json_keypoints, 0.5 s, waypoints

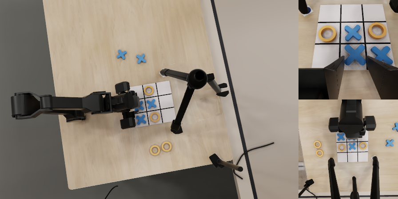R 248 -5 32, 57 1 -82, 1 -100 0, 35. Camera 280 -189 1382, 2 15 -99, 99 -15 0
{"arm": {"points": [179.6, -6.1, 130.5, 247.7, 22.2, 31.9, 248.4, -32.6, 31.9]}}

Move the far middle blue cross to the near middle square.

{"arm": {"points": [180.5, -7.1, 119.7, 247.9, 31.3, 21.0, 249.5, -42.6, 21.0]}}
